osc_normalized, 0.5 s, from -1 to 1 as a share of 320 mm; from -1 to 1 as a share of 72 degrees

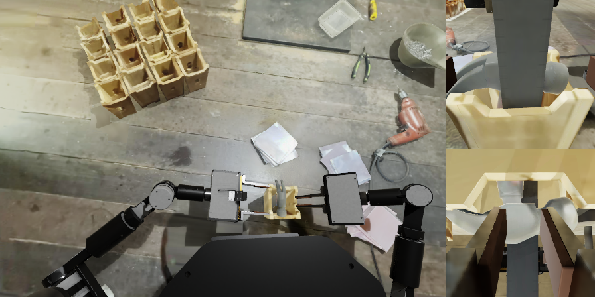R 281 -139 173, 3 84 -55, -100 4 0, 19. L 289 -25 193, -12 -99 -12, -99 12 0, 73. Camera 222 126 945, 29 -4 -96, -4 -100 3

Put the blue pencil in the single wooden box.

[-0.008, -0.184, 0.152, 0.000, 0.000, 0.000, 0.50, 0.007, 0.189, 0.149, 0.000, 0.000, 0.000, -1.00]
